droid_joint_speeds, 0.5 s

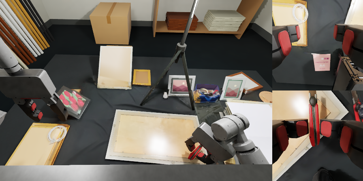R joints 106 -92 67 97 3 -110 -104, 384 -383 87, 3 -1 -100, -80 -60 -2, 3. L joints -143 -69 125 -104 -58 133 -55, 481 430 378, -4 2 -100, -2 -100 -2, 106. Torso joints 39. Base. Camera 137 1 964, 67 -1 -74, -1 -100 0

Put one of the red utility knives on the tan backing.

[0.39, -0.31, 0.25, -0.55, -0.25, 0.09, 0.86, 1.00, 0.00, 0.00, 0.00, 0.00, 0.00, 0.00, 0.00, 0.00, 0.000, 0.000, 0.000, 0.000]
